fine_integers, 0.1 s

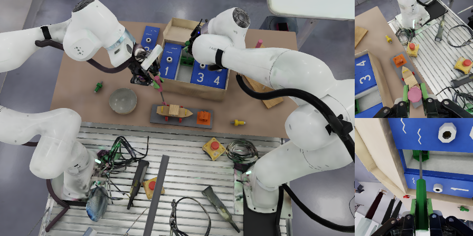R 471 -29 200, 27 47 -84, -96 12 -25, 19. L 221 68 315, -23 -59 -77, -90 42 -6, 19. Camera -248 -25 1162, 37 1 -93, 8 -100 1
47054,-2897,19983,-17770,18754,2136,1905,22141,6766,31459,13428,-21572,5457,1867

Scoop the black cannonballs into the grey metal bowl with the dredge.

46769,-3028,22641,-17758,18784,2153,27,22139,6763,31460,13437,-21578,5450,34
